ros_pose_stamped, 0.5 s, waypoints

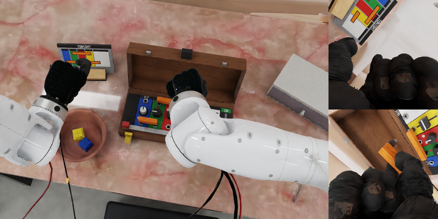R 434 -28 217, 11 4 -99, -97 -20 -12, 9, tips 19 -134 193, 12 -158 192, 8 -122 129, 21 -120 123, 31 -118 111. L 470 279 187, 55 -3 -84, 84 -4 55, 39, tips -13 117 191, -13 172 194, -1 122 126, 9 123 120, 18 125 101. Camera 85 -24 957, 38 6 -93, 15 -99 0
right_pose: {position: {x: 0.4337, y: -0.0276, z: 0.2169}, orientation: {x: -0.774, y: 0.630, z: -0.030, w: 0.050}}
right_gripper: {position: 0.0092}
right_thumb: {thumb_x: 0.0194, thumb_y: -0.1338, thumb_z: 0.1932}
right_index: {index_x: 0.0118, index_y: -0.1577, index_z: 0.1924}
right_middle: {middle_x: 0.0083, middle_y: -0.1217, middle_z: 0.1294}
right_ring: {ring_x: 0.0213, ring_y: -0.1203, ring_z: 0.1233}
right_little: {little_x: 0.0315, little_y: -0.1177, little_z: 0.1110}
left_pose: {position: {x: 0.4696, y: 0.2793, z: 0.1871}, orientation: {x: 0.696, y: 0.659, z: 0.196, w: 0.208}}
left_gripper: {position: 0.0395}
left_thumb: {thumb_x: -0.0129, thumb_y: 0.1167, thumb_z: 0.1907}
left_index: {index_x: -0.0126, index_y: 0.1719, index_z: 0.1938}
left_middle: {middle_x: -0.0009, middle_y: 0.1220, middle_z: 0.1256}
left_ring: {ring_x: 0.0088, ring_y: 0.1230, ring_z: 0.1199}
left_little: {little_x: 0.0178, little_y: 0.1248, little_z: 0.1005}

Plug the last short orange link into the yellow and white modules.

right_pose: {position: {x: 0.3977, y: -0.0429, z: 0.1073}, orientation: {x: -0.702, y: 0.712, z: 0.002, w: 0.002}}
right_gripper: {position: 0.0000}
right_thumb: {thumb_x: 0.0193, thumb_y: -0.1338, thumb_z: 0.1933}
right_index: {index_x: 0.0117, index_y: -0.1580, index_z: 0.1926}
right_ring: {ring_x: 0.0212, ring_y: -0.1203, ring_z: 0.1231}
left_gripper: {position: 0.0381}
left_thumb: {thumb_x: -0.0137, thumb_y: 0.1160, thumb_z: 0.1910}
left_index: {index_x: -0.0132, index_y: 0.1727, index_z: 0.1941}
left_little: {little_x: 0.0178, little_y: 0.1249, little_z: 0.1005}
